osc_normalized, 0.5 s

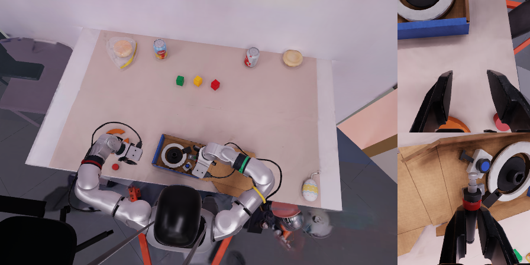R 263 -30 76, 7 30 -95, 27 91 30, 13. L 239 235 59, -8 -44 -89, -97 22 -3, 42. Camera 2 -39 1057, 36 2 -93, 10 -99 2

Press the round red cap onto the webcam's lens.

[-0.014, 0.023, -0.082, -0.174, -0.116, 0.112, 1.00, -0.105, 0.306, -0.064, 0.160, -0.023, -0.096, -0.04]
